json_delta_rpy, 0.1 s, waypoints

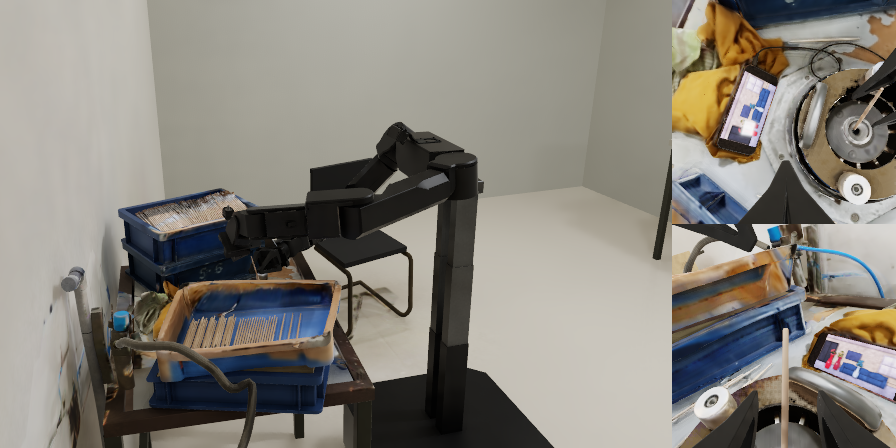R 656 29 135, 72 67 -15, 63 -74 -24, 37. L 732 117 221, 16 -56 -81, -96 -27 0, 0. Base. Camera 938 1833 942, -26 -90 -34, -96 28 0

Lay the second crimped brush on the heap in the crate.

{"right": {"position": {"x": 2.8, "y": 0.7, "z": 5.8}, "rotation": {"roll": 0.1, "pitch": -0.1, "yaw": 0.2}, "grip": 0.38}, "left": {"position": {"x": 0.2, "y": -0.1, "z": 0.9}, "rotation": {"roll": 0.1, "pitch": 0.0, "yaw": -0.1}}}
